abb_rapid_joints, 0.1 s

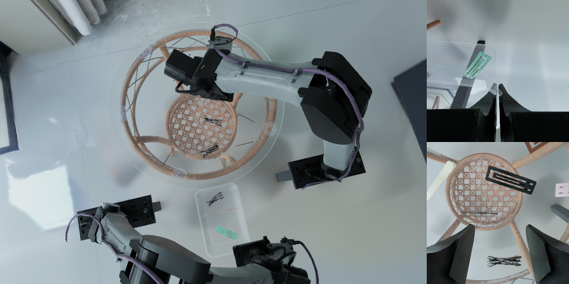R joints 50 116 83 -50 29 72, 294 -42 47, 44 -22 -87, -41 -91 2, 67. L joints -119 129 85 -50 -7 -28, -168 -4 -33, 14 0 -99, -99 1 -14, 2. Camera 9 27 784, 18 -4 -98, -23 -97 0
T_ROB_R: MoveAbsJ [49.7,115.8,83.4,-50.0,28.7,71.6], vmax, fine, tool0;
T_ROB_R: g_MoveTo 67.1;
T_ROB_L: MoveAbsJ [-118.5,128.5,84.7,-50.0,-6.9,-28.5], vmax, fine, tool0;
T_ROB_L: g_MoveTo 1.9;

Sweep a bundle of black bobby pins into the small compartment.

T_ROB_R: MoveAbsJ [50.9,115.1,80.9,-48.9,27.1,73.2], vmax, fine, tool0;
T_ROB_R: g_MoveTo 29.6;
T_ROB_L: g_MoveTo 0.0;
